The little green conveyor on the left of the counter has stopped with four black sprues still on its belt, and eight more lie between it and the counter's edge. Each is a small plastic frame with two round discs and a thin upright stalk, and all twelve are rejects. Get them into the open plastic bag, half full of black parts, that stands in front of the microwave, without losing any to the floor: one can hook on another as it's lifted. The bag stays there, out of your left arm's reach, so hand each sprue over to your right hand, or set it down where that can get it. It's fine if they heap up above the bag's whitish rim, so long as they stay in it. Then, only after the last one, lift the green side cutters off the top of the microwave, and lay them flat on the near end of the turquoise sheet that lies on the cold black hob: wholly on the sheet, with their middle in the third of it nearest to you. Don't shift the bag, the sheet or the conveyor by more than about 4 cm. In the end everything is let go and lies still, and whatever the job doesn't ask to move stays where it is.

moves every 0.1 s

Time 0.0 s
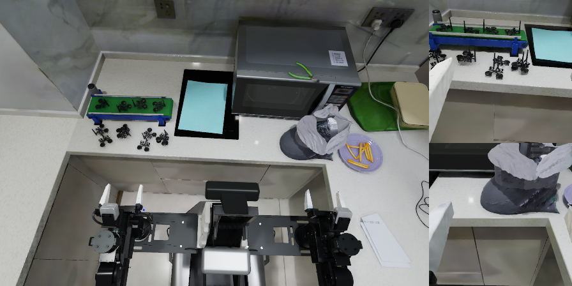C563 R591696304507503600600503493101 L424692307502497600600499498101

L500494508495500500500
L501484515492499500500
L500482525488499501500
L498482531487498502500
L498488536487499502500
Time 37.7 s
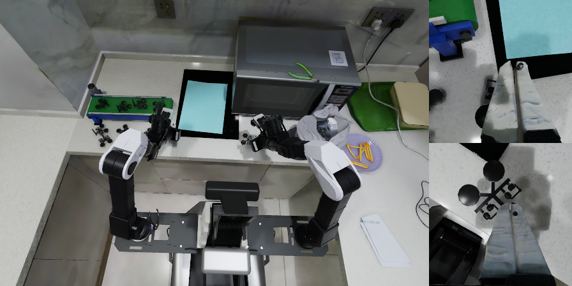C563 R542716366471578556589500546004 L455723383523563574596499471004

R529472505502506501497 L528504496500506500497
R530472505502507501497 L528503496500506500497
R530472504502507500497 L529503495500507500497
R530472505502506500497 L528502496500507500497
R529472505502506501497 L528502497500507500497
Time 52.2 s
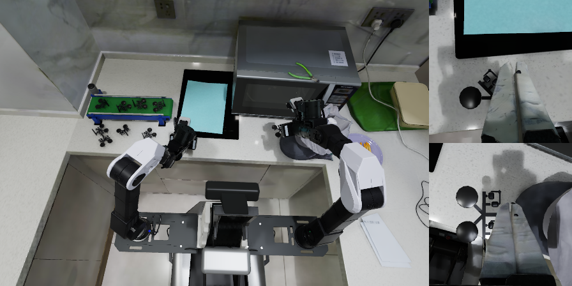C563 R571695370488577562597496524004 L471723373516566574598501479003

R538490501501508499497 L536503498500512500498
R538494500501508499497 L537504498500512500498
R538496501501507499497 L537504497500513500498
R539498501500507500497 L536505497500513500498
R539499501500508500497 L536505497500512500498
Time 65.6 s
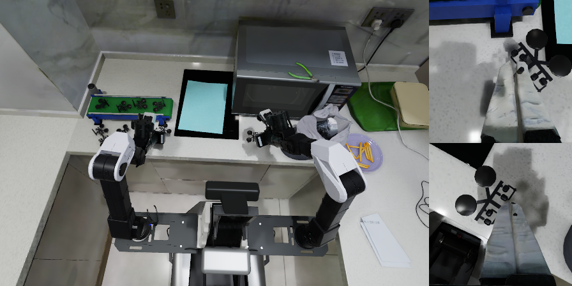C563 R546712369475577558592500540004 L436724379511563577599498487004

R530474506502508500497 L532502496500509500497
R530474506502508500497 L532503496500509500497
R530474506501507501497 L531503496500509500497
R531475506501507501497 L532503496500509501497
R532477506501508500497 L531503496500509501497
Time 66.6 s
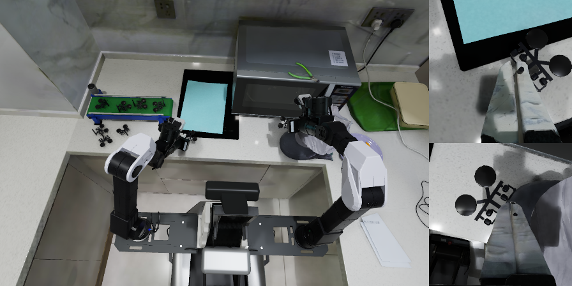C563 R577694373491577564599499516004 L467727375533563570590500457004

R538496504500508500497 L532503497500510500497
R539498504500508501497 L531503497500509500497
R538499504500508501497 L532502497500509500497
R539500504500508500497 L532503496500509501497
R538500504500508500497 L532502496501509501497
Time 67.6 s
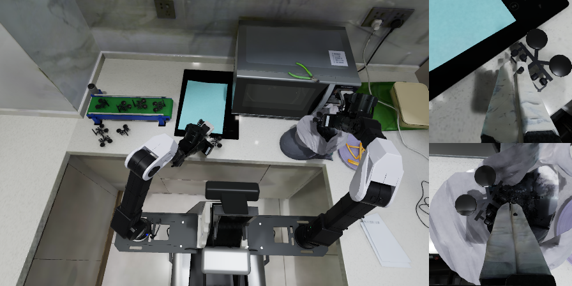C563 R612691375507576565600498492004 L496729371551563558574502433004

R538504504500507500497 L532504496500508501497
R535511504500507501497 L531507496500508500497
R531519503499506501497 L529508496500507500497
R519516502499504501497 L519507497500504500497
R508521500 L516506497
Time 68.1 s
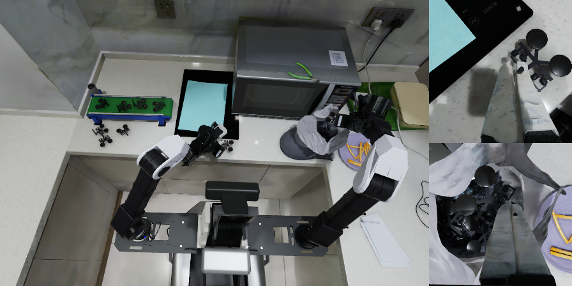C563 R626695377512575565599498483004 L508732369556564553567503426004

R502522500 L515507498500501500497
R501522499 L516507498
R500520499 L513506498500502500497
R500516499 L510505498
R500513499 L508505498
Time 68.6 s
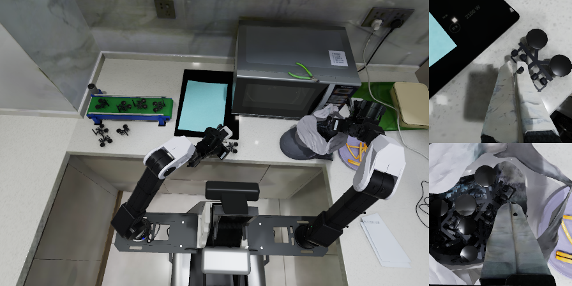C563 R626703377512575565599498483004 L513735369557564551565503424004

R501511499 L507504499
R501511499 L507503499
R500511499 L506503499
R500511499 L507503499
R500509499 L505503499
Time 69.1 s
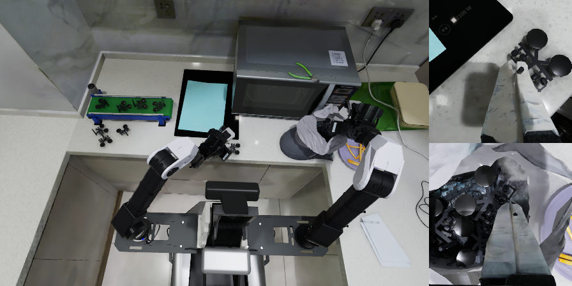C563 R626706377512575565599499483004 L516737368557564551565503424004

R500506499 L503501499
R500503499
R500502500
R500502500
R500502500
hold
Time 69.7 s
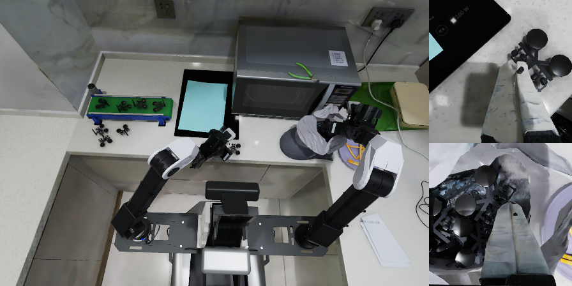C563 R626707377512575565599499483004 L516737368557564551565503424004

hold
hold
hold
R500499499500500500521 L500499500500500500540
R500498499500500500521 L500498500500500500540
R500490498500500500514 L497490498500500500540
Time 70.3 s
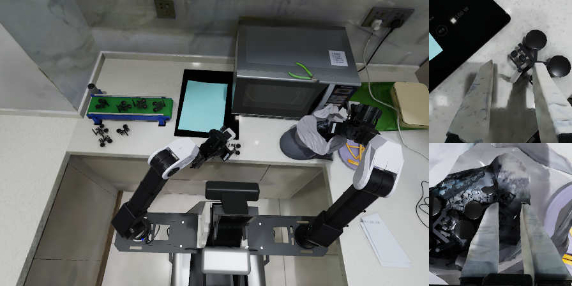C563 R626708376512576564599499483022 L516737368557564551565503424040

R500482498 L496481496500500500531
R494473497501499499500 L491471495501499499518
R487468495502497499500 L485468495501498499507
R476478494502494499500 L474477497500495500500
R468487494502493499500 L466486500499492500500
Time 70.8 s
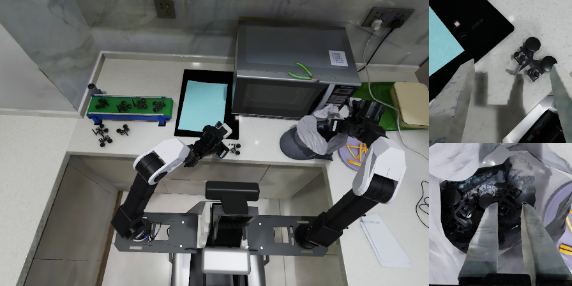C563 R621699374509576564599499487023 L510724366557562554568503426064

R463495493501492500500 L461496502499490501500
R463498492500492500500 L460501502499490501500
R464498493500492500500 L460501502500490500500
R463497493501492500500 L460500503500490500500
R463498493501492499500 L460500503500490500500
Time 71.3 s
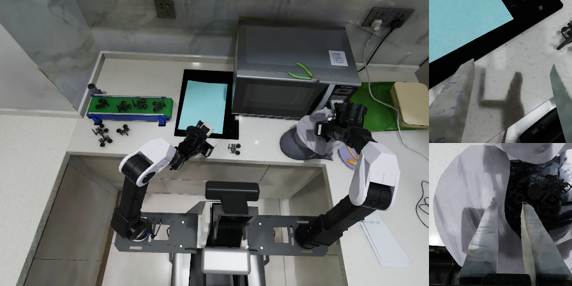C563 R604700371500577564600500500023 L492724368546563562579502439064

R463498492501492499500 L460500503500489500500
R463498492501492500500 L460501502499489500500
R463498492501491500500 L461501502499490500500
R464500492500491500500 L461500503500490500500
R464502493500492500500 L460500503500490500500
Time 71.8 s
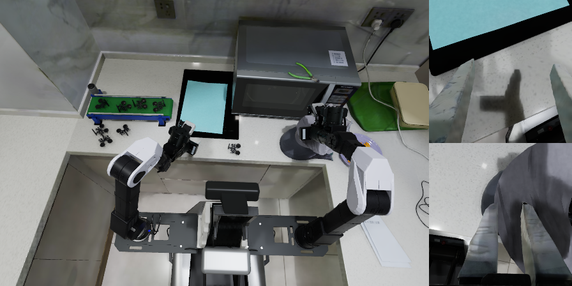C563 R587700368492577564599500513023 L473725370535563569588502453064

R464504493501492500500 L460501502500490500500
R463505492501492500500 L460501502500489499500
R464507491500492500500 L461501502499489499500
R465508492500491500500 L461500502499490500500
R466511492500491500500 L461500502500490500500
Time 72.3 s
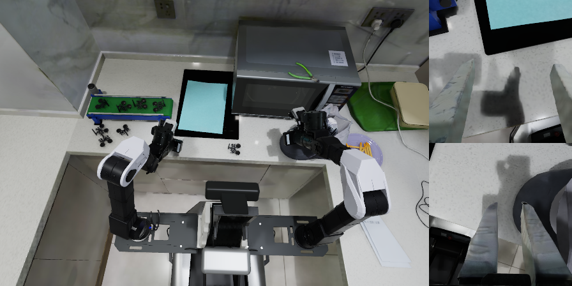C563 R572703366484576563597500524023 L457725372524563574595501468064

R466513492500492500500 L460501502500490500500
R467515491499492500500 L460501501500490500500
R467517491499492499500 L461500502500490500500
R467517492499492499500 L461501501499490500500
R466518492499492500500 L461501502499490500500
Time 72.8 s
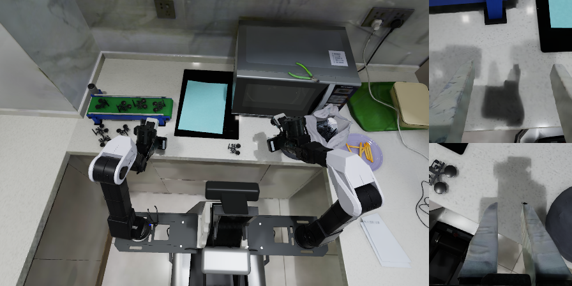C563 R555710363475575561593500538023 L436725374510563577599501487064

R467518492499492500500 L461501502500490500500
R468518491499492499500 L461501502500490500500
R468518491499492499500 L461502501499490500500
R467518491499492499500 L461501502499490500500
R467518491499492499500 L462500502500490500500
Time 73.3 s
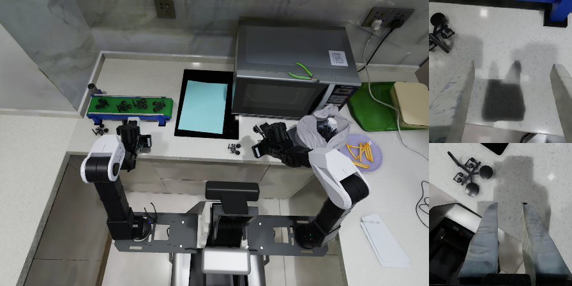C563 R540717360468575557587500549023 L418725375496563577600501504064

R469518492499492500500 L463501502500491499500
R480513494499495500500 L476501501500494499500
R484512494498496499500 L479501501500495500500
R483510495499496499500 L480501501499495500500
R482509496500496500500 L479501501499494500500
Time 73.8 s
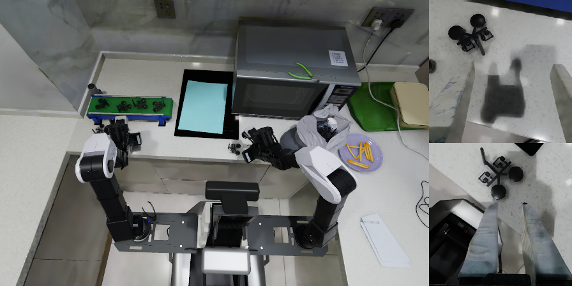C563 R531723357464576553583500556023 L406725376489564576599500515064

R484508497500496500500 L483501501500496500500
R488506497500497500500 L486501501500497500500
R490505498 L488501500500497500500
R491503498500498500500 L490500501
R491503498 L491501500499498500500
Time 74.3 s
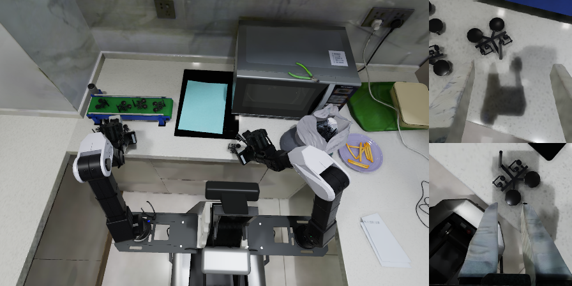C563 R526725356462576552581501559023 L401726377485564576598500520064

R491503499500498500500 L491500501
R491503499 L491500501500498500500
R493502499500498500500 L493500500
R496501499 L496501499
R498500500 L498501500
